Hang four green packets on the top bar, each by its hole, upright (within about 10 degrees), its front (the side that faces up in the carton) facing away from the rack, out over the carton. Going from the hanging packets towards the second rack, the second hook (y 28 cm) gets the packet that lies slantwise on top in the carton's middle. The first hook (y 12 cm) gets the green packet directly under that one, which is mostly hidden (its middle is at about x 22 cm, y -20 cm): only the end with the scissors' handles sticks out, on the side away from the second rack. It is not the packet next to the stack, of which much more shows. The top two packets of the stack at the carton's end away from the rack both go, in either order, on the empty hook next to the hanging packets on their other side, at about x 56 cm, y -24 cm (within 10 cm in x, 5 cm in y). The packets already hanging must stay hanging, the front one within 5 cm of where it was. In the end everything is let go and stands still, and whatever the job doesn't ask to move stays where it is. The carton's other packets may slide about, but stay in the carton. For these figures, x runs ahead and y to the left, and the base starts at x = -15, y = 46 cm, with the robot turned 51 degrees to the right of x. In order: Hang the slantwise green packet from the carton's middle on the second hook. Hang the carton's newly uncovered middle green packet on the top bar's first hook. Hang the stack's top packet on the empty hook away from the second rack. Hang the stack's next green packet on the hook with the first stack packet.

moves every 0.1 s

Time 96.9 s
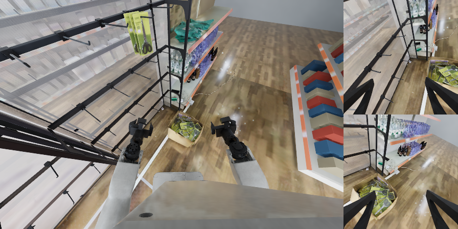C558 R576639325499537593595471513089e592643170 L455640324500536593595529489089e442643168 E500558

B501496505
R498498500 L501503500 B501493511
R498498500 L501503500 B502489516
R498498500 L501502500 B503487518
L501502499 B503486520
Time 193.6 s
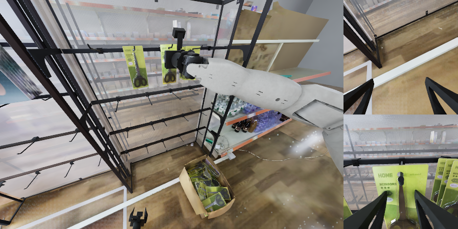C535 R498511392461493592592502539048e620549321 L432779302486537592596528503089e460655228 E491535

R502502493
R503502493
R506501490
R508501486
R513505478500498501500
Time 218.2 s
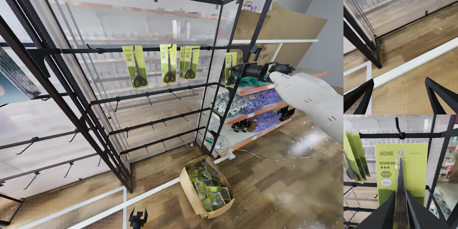C535 R590527409455506589589501545019e663576279 L432779302486537592596528503089e460655228 E491535

R497459493493500499490
R495457493493500499490
R493473498495500500490
R493483502498499501490e496487511
R493499506e501487503
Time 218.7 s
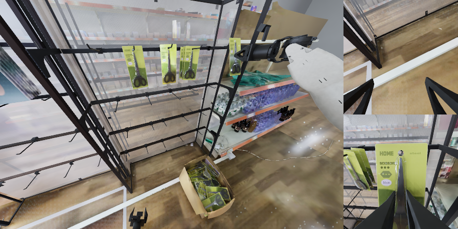C535 R588513408455515588589503545019e658571287 L432779302486537592596528503089e460655228 E491535

R496503507
R502496503
R502494500
hold
R498503500
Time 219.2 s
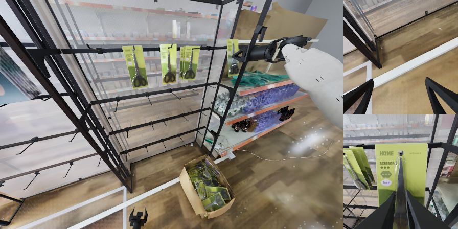C535 R588512409455515588589504545019e658569288 L432779302486537592596528503089e460655228 E491535

R498503500
R499503501
R499503501
R499503500
R499502500
R500502500
R500502500
R500503500
R500502500
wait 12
R499502501
R498503503
R498503504
R499503504e503493499
R498503504e504491498
R499500502
R502494501
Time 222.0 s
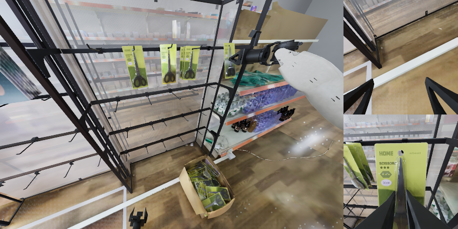C535 R585516412455516588589504545019e659568288 L432779302486537592596528503089e460655228 E491535

R501495502
R499500503
R499501503e502494500
R498501503e502492499
R499498502
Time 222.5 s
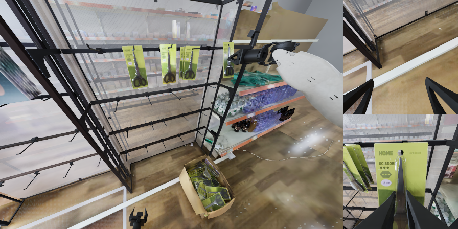C535 R585516414455515588589504545019e659566288 L432779302486537592596528503089e460655228 E491535

R501498502
R499501504
R498504505
R498504505
R498504506e499496502
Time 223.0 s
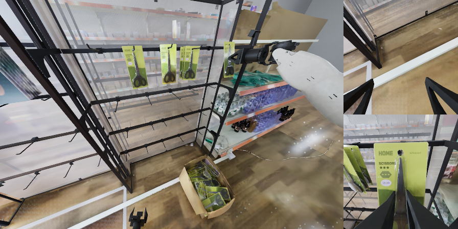C535 R586515415455514588589504545019e658566289 L432779302486537592596528503089e460655228 E491535

R497505507e499496502
R500501504
R499497503
R498498505
R498498505
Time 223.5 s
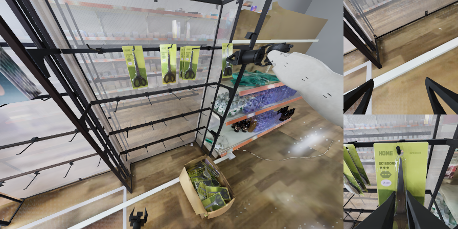C535 R585517418456514589590504544019e658565290 L432779302486537592596528503089e460655228 E491535

R498500503
hold
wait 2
R498500505503500500490
R496500510505500501490
R493502515509500504490
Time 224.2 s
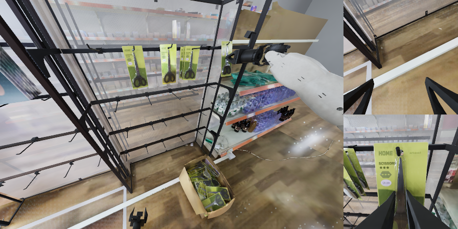C535 R584514421456508589590503544019e656566292 L432779302486537592596528503089e460655228 E491535

R491506518511500505490
R491512520512501505490
R491513520512501505490
R492512518511500505490
R493509516509500504490
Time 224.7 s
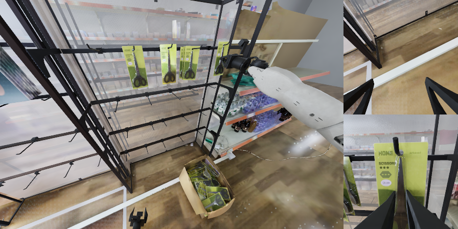C535 R580517430457485589590501544019e651572295 L432779302486537592596528503089e460655228 E491535

R494508513508500504490
R496504507505499502490
R497504505503500502490
R498503506504500502490
R498502507505500502490
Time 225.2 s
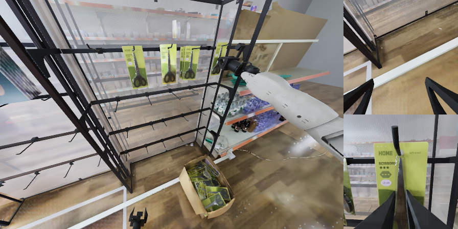C535 R578518434458475587590501544019e648575298 L432779302486537592596528503089e460655228 E491535

R496505508505500502490
R496505507505500502490
R496505506503500502490
R498505503
R499503501
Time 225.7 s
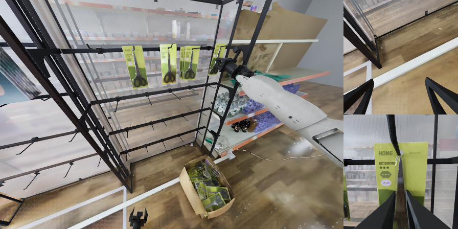C535 R577519436458469586590501544019e645577300 L432779302486537592596528503089e460655228 E491535

hold
hold
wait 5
R500501500500500500531
R500501500500500500531
R500501500500500500526
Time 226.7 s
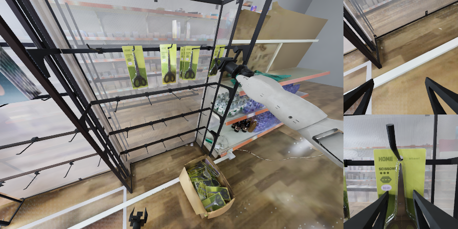C535 R577518436459468585590501544045e645577300 L432779302486537592596528503089e460655228 E491535

R500503500500500500506
R499503500
R499503500
R499503500
R501503498
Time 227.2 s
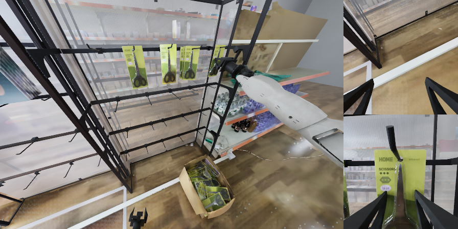C535 R577518436459468585590501544048e645577300 L432779302486537592596528503089e460655228 E491535

R502503495
R503503493
R503501492
R510500487
R511500482
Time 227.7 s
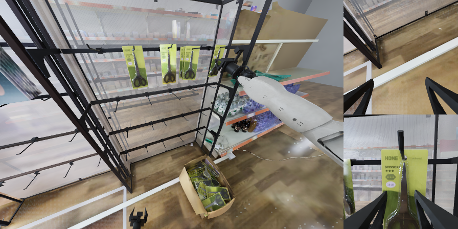C535 R577519431458468585589501545048e648577296 L432779302486537592596528503089e460655228 E491535

R513503473
R515505468500500500500
R514506469
R513514472500497499500
R510521471499493499500
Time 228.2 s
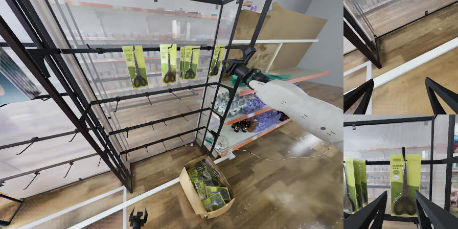C535 R583520417455467583588501548048e660575284 L432779302486537592596528503089e460655228 E491535

R509526470499493499500
R509520479499496499500
R507520479499495499500
R507519474500493500500
R506525471499493499500
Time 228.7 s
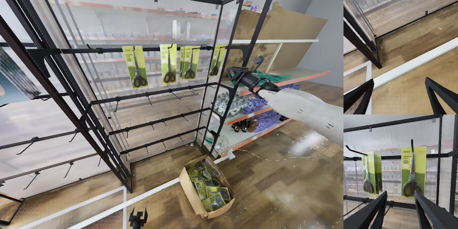C535 R585528405446467577582501558048e668571272 L432779302486537592596528503089e460655228 E491535

R509521480499496498500
R507517483499496499500
R505513483500496500500
R503513484500496500500
R503514488499497499500
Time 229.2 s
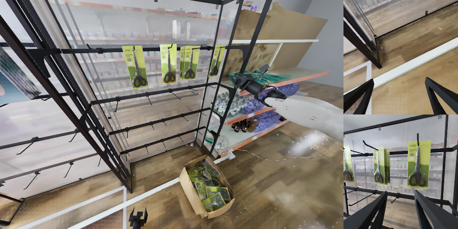C535 R588536396439468572576500565048e674565262 L432779302486537592596528503089e460655228 E491535

R504511491
R503507492500498500500
R501506492
R502507494499498500500
R502507494
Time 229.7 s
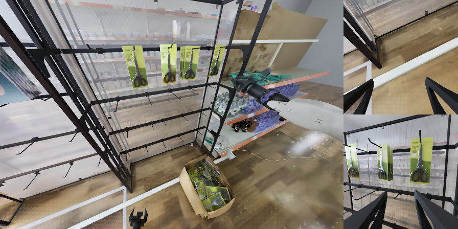C535 R589538392436468570574500567048e675562258 L432779302486537592596528503089e460655228 E491535

R503506494
R502506495500499500500
R501504497
R501502499
hold
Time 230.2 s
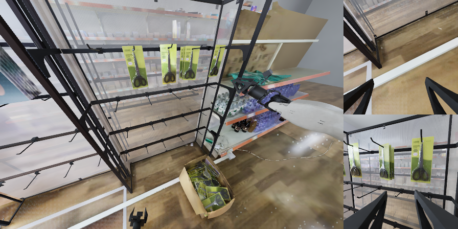C535 R589540391436469570574500568048e676561257 L432779302486537592596528503089e460655228 E491535

hold
hold
R500502500
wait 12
R499504500e500502500
R496512500499499497500e499504501
R492523501498498494500e499506503
R488537501496497491500e498509504
R484546501496497490500e497512506
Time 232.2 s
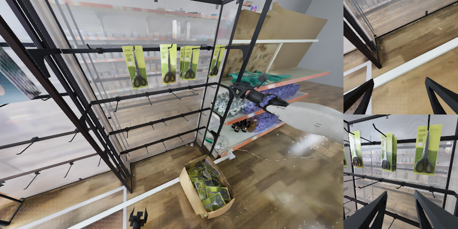C535 R586549390431476569571495570048e676562257 L432779302486537592596528503089e460655228 E491535

R481560500495496488500e496516507
R479570498493495485500e495518508
R478578496492494483500e495520508
R478586492492493482500e494522508
R478593488492493481500e493524507
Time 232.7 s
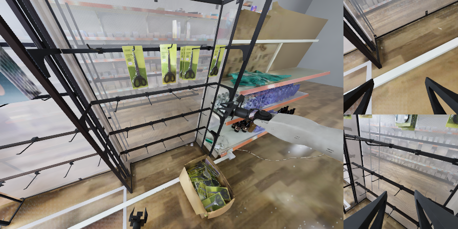C535 R577582388422503563562483577048e674569260 L432779302486537592596528503089e460655228 E491535

R480599483491492480500e493526506
R482603477491491479500e492527505
R485606472491491478500e491528504
R487608466490491477500e490530503
R490607461490490476500e489531502
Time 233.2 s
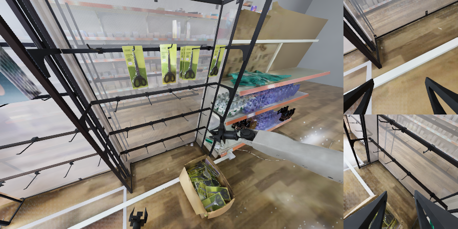C535 R570639374425547545537473589048e669583262 L432779302486537592596528503089e460655228 E491535

R493606457491490477500e489531501
R496603453492490477500e488531499
R499598450492490477500e488532497
R501591448493489478500e487532496
R504585448494489478500e487531494
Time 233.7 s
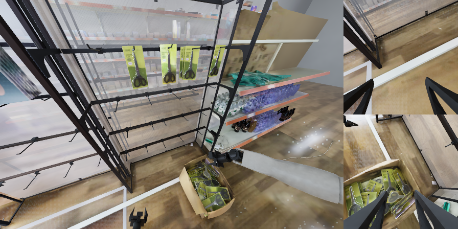C535 R571688349446581525507474596048e664597261 L432779302486537592596528503089e460655228 E491535

R506579447494490479500e487529493
R505572448496490480500e487528492
R506564450497490481500e487527491
R505557453498491483500e488526490
R505550456499491484500e488524490
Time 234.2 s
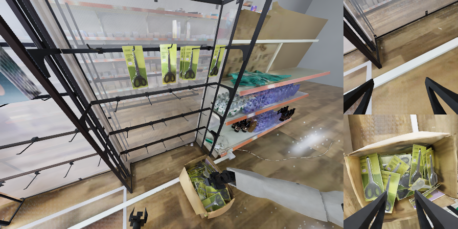C535 R576719327472595515483480597048e659609257 L432779302486537592596528503089e460655228 E491535

R505544459499491485500e489522490
R503537463499492488500e489520490
R502531469501494489500e490518490
R502526473501494490500e491516491
R500521477501495493500e493513492
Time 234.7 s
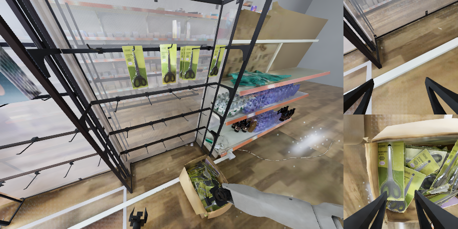C535 R579737308494599513465486593048e654617252 L432779302486537592596528503089e460655228 E491535

R499516482501496495500e494511494
R501512488501497495500e496508496
R500507495501499497500e497506498
R499503499e498504499
R500502501
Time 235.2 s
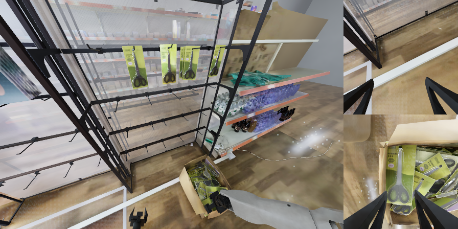C535 R580741302499599513461488591048e652620250 L432779302486537592596528503089e460655228 E491535

R500502502
R500501502
R500501502
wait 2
R499504501500500500485
R499507501500499501485
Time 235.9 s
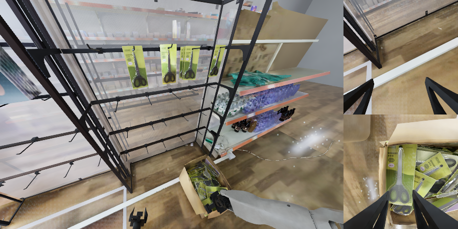C535 R580742303499599513461488591037e652620250 L432779302486537592596528503089e460655228 E491535

R499509501500499501493
R500509501
R500508501
R499508501500500501500
R499509501
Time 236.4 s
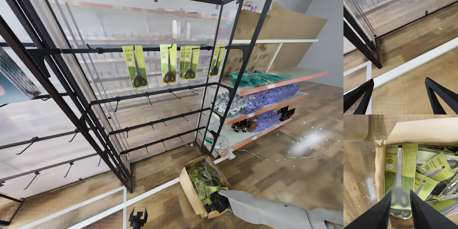C535 R580745303499599513461487591033e650622250 L432779302486537592596528503089e460655228 E491535

R499510499499500502500
R499509499
R500508499
R499508501
R498508501
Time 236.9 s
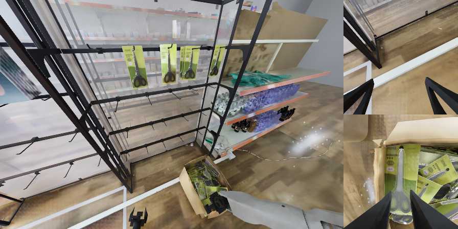C535 R580749303498599513461487591033e649624249 L432779302486537592596528503089e460655228 E491535

R498509501500500502500
R499509501
R501508500
R500508500
R498508500499499501500
